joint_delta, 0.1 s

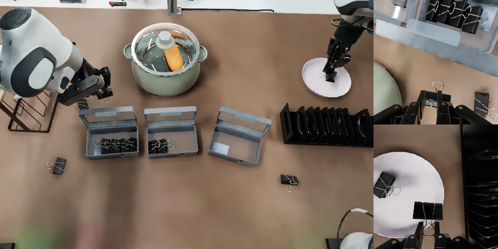R joints 6 32 -8 -97 6 113 90, 594 -537 109, -29 4 -96, -95 9 29, 20. L joints 9 16 -38 -136 -2 163 133, 482 229 115, 11 -28 -95, -36 88 -30, 21. Camera -8 2 863, 45 -4 -89, -2 -100 4

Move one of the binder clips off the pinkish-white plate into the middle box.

R501498499500498498502480 L500500500500500500500479
